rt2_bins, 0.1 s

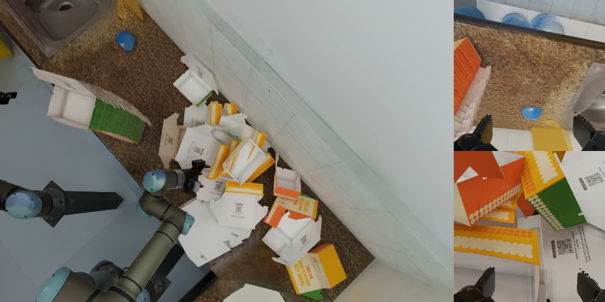R 568 -211 168, 43 -36 -83, -89 -32 -32, 88. L 367 536 438, 50 1 -86, -2 100 1, 88. Camera 564 -340 1495, 11 9 -99, 62 -78 0

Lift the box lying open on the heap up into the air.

0 127 129 129 128 128 128 0 128 128 128 128 128 128 0
